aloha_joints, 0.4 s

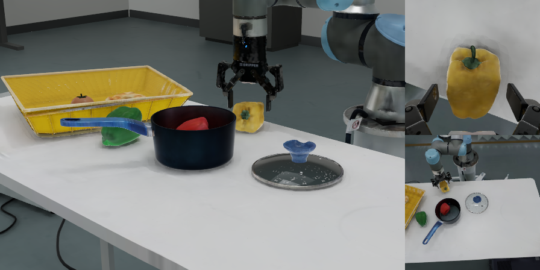R joints 114 -87 -137 -46 90 -32, 384 24 46, 0 0 -100, 82 -57 0, 86. Camera 835 1411 479, -23 -92 -32, -97 24 -1
[1.985, -1.523, -2.387, -0.808, 1.566, -0.558, 0.98]

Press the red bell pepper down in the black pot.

[1.985, -1.521, -2.387, -0.810, 1.566, -0.550, 0.21]
